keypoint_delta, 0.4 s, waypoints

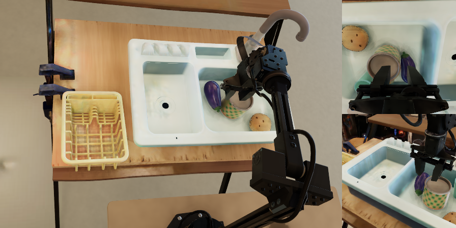R 318 645 349, -1 100 -1, -100 -1 -9, 29. Camera 757, 23 89 39, 97 -25 0

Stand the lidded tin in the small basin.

R500521500498499501507500501
